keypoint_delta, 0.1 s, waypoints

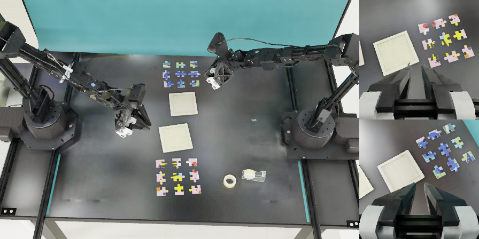R 103 1100 936, -63 71 31, 43 0 90, 11. L -97 1099 712, 70 70 -15, -21 0 -98, 13. Camera 1254, 0 83 56, 100 0 0

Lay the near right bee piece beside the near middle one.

done
